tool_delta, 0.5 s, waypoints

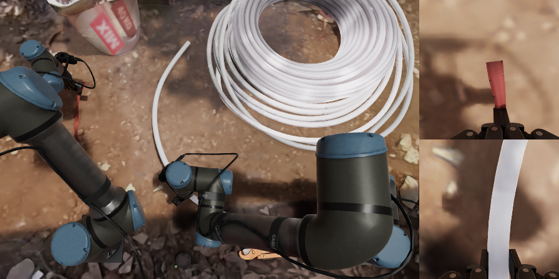R -94 1050 86, 0 100 -8, 67 5 74, 24. L -610 1082 545, 6 100 -1, 97 -6 -22, 1. Camera 1131, -1 96 28, 100 1 0

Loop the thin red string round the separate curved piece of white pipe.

R397668474499498473476 L500500499500500500499
